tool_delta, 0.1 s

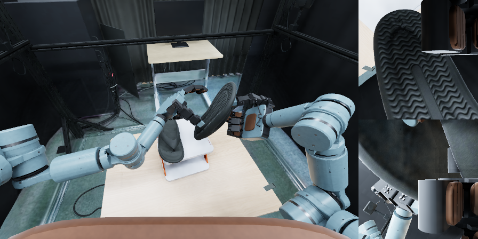R 161 345 433, -90 -38 23, 34 -92 -19, 19, tips -66 -72 107, -70 -102 106, -47 -110 102, -14 -82 61, 5 -92 53. L 70 377 439, 76 62 -18, 20 4 98, 136, tips -79 49 120, -113 201 96, -88 214 91, -12 82 61, 8 92 53. Base. Camera 768, 0 68 73, 100 1 0

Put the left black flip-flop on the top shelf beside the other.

R500500498500500500481t500500500m500499500r500500500l500500500 L501500499500500500501t500500500i500499500m500500500r500500499l500500500 B500500500
